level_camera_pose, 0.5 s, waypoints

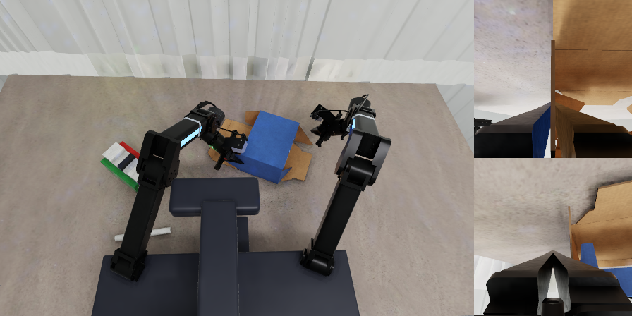R 301 863 605, -51 76 40, -61 0 -79, 0. L 23 876 477, 70 65 -30, 38 2 93, 2. Camera 945, 1 87 49, 100 -1 0
R575716401449576540439500421000 L506719369570565470538502593002

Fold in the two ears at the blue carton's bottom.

R572725393443573539443499418000 L506720369570565469539502592000
